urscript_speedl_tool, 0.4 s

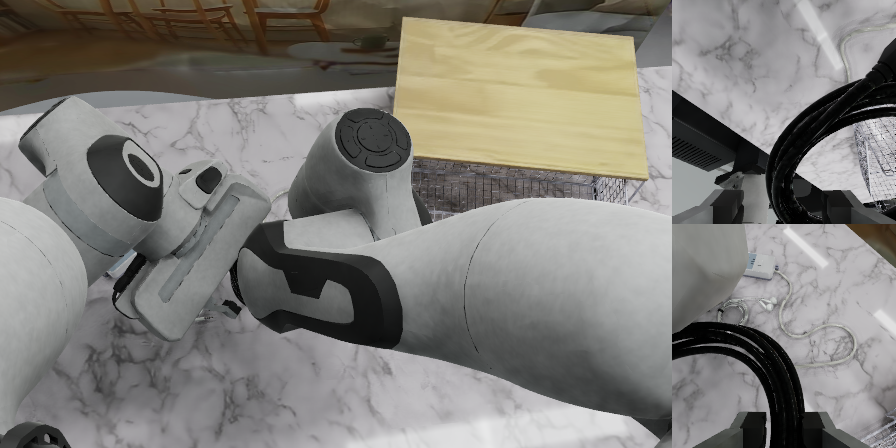R -39 751 369, -25 96 15, 50 0 86, 19. L -109 728 283, 61 71 -34, 50 -1 87, 42. Camera 960, 0 89 45, 100 0 0

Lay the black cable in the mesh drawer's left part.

speedl(in_tool([-0.083, 0.067, -0.029, -0.11, -0.02, 0.36]), a=5) # right
rq_move(255) # right
speedl(in_tool([0.034, 0.012, -0.045, 0.27, 0.09, 0.30]), a=5) # left
rq_move(71) # left
